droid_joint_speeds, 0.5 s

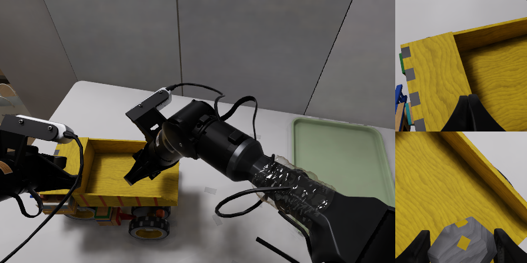R joints 59 121 -108 -1 53 -2, 281 152 191, 24 43 -87, 87 -49 0, 44. L joints -2 37 -32 -1 45 1, 207 300 238, 70 -2 -72, -3 -100 -1, 0. Camera -20 -9 693, 61 14 -78, 22 -97 0

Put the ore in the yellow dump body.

[0.03, 0.05, 0.07, -0.01, -0.13, 0.00, 1.00, -0.04, 0.00, 0.00, 0.04, 0.00, -0.05, 1.00]
